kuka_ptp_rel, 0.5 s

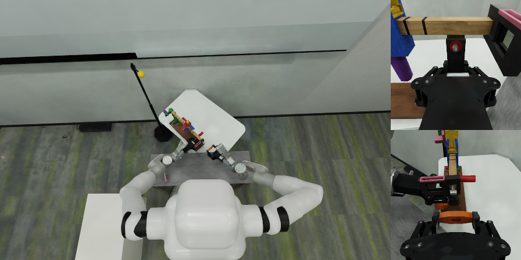R joints 31 55 -83 -107 51 0 -20, 386 -79 178, 67 55 -50, 64 -77 0, 47. L joints -29 22 74 -48 -43 -32 -11, 480 11 104, 63 -74 -26, -76 -65 0, 24. Camera 37 14 1368, 38 0 -93, -4 -100 -2

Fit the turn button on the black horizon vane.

R: PTP_REL {A1 1.49, A2 -2.92, A3 0.36, A4 1.97, A5 0.43, A6 1.76, A7 0.39}
R: GRIP(3.1)
L: GRIP(0.0)
